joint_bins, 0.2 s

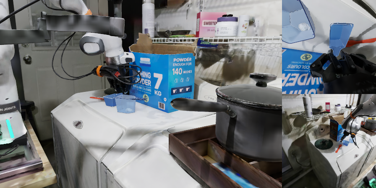R joints -13 2 7 -147 37 161 -60, 498 -52 40, 27 18 -95, -36 93 7, 30. Camera -10 -1000 307, 53 81 -24, 84 -55 0

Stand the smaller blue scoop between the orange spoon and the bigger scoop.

128 128 128 128 128 128 128 0
